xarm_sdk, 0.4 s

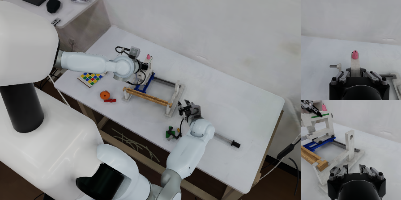R 603 -164 47, 62 61 -50, 70 -71 0, 35. L 646 85 155, 70 9 -71, 13 -99 0, 26. Camera -99 -422 1183, 46 30 -84, 52 -85 -2
right.set_servo_cartesian([602.7, -164.4, 47.3, -179.5, -60.1, 44.0])
right.set_gripper_position(328)
left.set_servo_cartesian([646.0, 85.1, 154.7, -180.0, -45.0, 7.6])
left.set_gripper_position(246)

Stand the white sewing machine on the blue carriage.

right.set_servo_cartesian([602.8, -164.6, 47.3, -179.6, -60.1, 44.2])
right.set_gripper_position(335)
left.set_servo_cartesian([645.2, 86.6, 154.2, -179.9, -44.9, 8.0])
left.set_gripper_position(399)
